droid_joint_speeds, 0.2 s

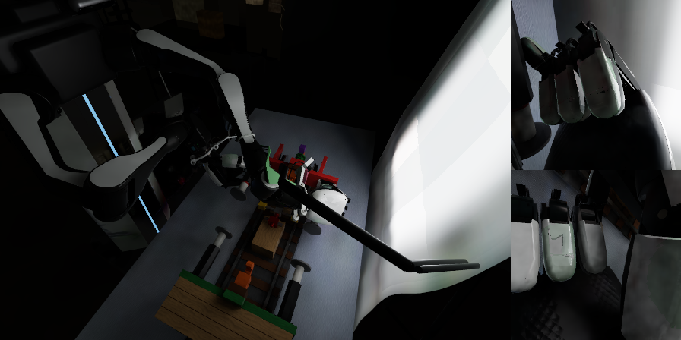R joints -18 -105 50 135 84 18, 372 117 141, 100 -9 0, 0 0 100, 28, tips 39 95 68, 40 41 73, 23 74 8, 39 72 -5, 53 72 -17. L joints 16 -116 118 75 57 22, 595 141 90, -2 32 -95, 100 10 1, 28, tips 29 -100 72, 31 -45 74, 20 -74 9, 32 -73 -5, 47 -73 -20. Camera 619 -317 679, -32 60 -73, 88 47 0

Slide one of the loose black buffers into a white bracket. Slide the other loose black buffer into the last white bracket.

[0.00, 0.00, 0.00, 0.00, 0.00, 0.00, 1.00, 0.000, 0.000, 0.000, 0.000, 0.000, 0.000, 0.000, 0.000, 0.000, 0.000, 0.000, 0.000, 0.000, 0.000, 0.000, 0.05, -0.07, 0.10, 0.04, -0.04, -0.04, 1.00, 0.000, 0.000, 0.000, 0.000, 0.000, 0.000, 0.000, 0.000, 0.000, 0.000, 0.000, 0.000, 0.000, 0.000, 0.000]
